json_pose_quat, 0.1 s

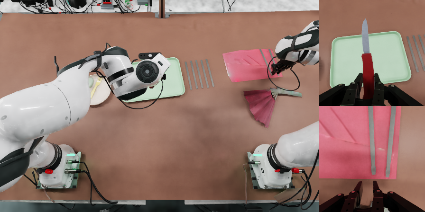R 482 -657 61, -3 -2 -100, 19 -98 2, 25. L 361 56 215, 45 1 -89, 1 -100 0, 27. Camera -97 12 1028, 36 1 -93, 0 -100 -1
{"right": {"position": [0.482, -0.657, 0.061], "rotation": [0.009, 0.995, 0.095, -0.017], "gripper": 0.025}, "left": {"position": [0.361, 0.056, 0.215], "rotation": [0.002, -0.973, -0.004, -0.232], "gripper": 0.027}}

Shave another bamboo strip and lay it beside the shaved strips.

{"right": {"position": [0.488, -0.668, 0.051], "rotation": [0.002, 0.995, 0.095, -0.004]}, "left": {"gripper": 0.000}}
